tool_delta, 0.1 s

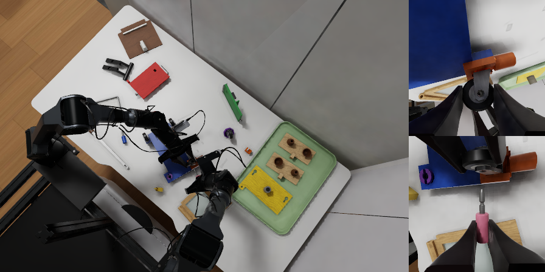R -18 1134 84, -36 93 9, 86 29 43, 13. L -58 1132 156, 51 68 -52, 84 -24 49, 35. Camera 1191, 0 98 22, 100 0 0

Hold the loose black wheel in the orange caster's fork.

R503500501500500500487 L500501499500500500465
